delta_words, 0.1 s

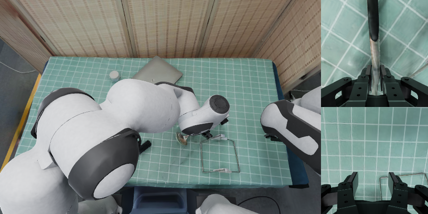R 431 692 179, 0 100 -1, -8 -1 -100, 44. L 185 840 216, 0 100 0, 47 0 -88, 12. Camera 874, -1 93 37, 100 1 0

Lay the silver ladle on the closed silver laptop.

R open 1 L left 2 up 41 near 1 tipaway 0 close 11
